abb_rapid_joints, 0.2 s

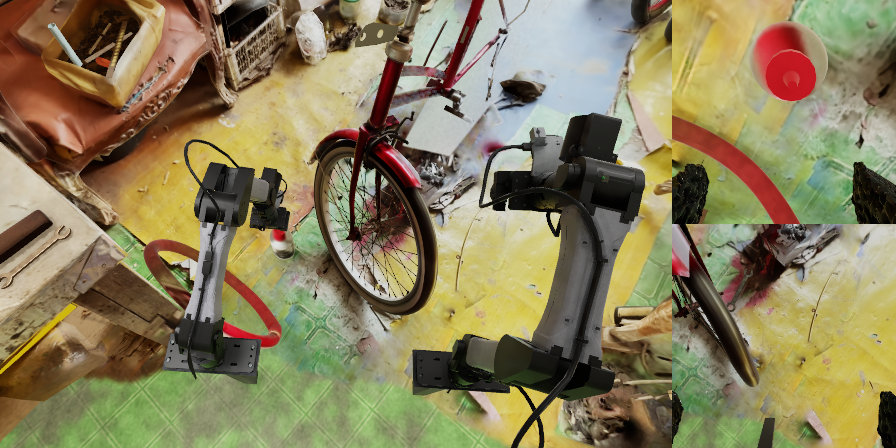R joints -13 77 100 -84 -6 -13, 278 -323 798, 49 0 -87, 3 -100 1, 94. L joints -7 154 90 -21 -2 -5, 434 231 279, 8 1 -100, -3 -100 -1, 71. Camera -126 -2 1424, 45 2 -89, 6 -100 1
T_ROB_R: MoveAbsJ [-12.9,77.2,99.9,-84.0,-6.0,-13.2], vmax, fine, tool0;
T_ROB_R: g_MoveTo 94.0;
T_ROB_L: MoveAbsJ [-6.9,154.5,89.9,-20.5,-1.7,-5.4], vmax, fine, tool0;
T_ROB_L: g_MoveTo 71.2;

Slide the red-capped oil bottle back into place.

T_ROB_L: MoveAbsJ [-6.1,155.5,91.2,-16.3,-0.2,-4.7], vmax, fine, tool0;
T_ROB_L: g_MoveTo 70.2;
